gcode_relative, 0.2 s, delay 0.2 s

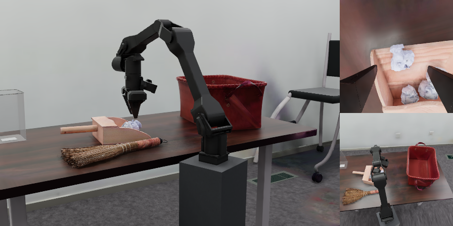R 403 -88 76, 0 0 -100, -81 59 0, 76. Camera -568 901 338, 62 -76 -19, -78 -63 0

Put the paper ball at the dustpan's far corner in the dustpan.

G91 G1 X-0.2 Y0.0 Z-9.5 A0.0 B0.0 C0.0 S71.5
